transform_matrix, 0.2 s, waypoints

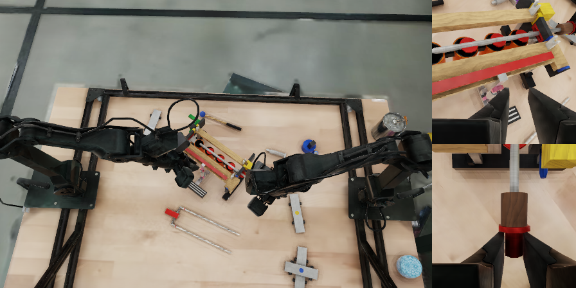R -6 -121 111, 16 20 -97, 81 -59 1, 13. L 43 88 161, 9 -71 -70, -81 -46 36, 15. Camera -305 29 1070, 42 0 -91, 3 -100 2
right matrix: 0.569 0.806 0.164 -0.006 0.780 -0.592 0.204 -0.121 0.261 0.012 -0.965 0.111; gripper: 0.013
left matrix: 0.575 -0.813 0.095 0.043 -0.533 -0.459 -0.711 0.088 0.621 0.358 -0.697 0.161; gripper: 0.015

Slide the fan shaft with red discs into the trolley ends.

right matrix: 0.567 0.806 0.172 0.007 0.779 -0.592 0.207 -0.104 0.269 0.017 -0.963 0.111; gripper: 0.000
left matrix: 0.576 -0.812 0.096 0.043 -0.532 -0.462 -0.710 0.088 0.620 0.358 -0.698 0.161; gripper: 0.014
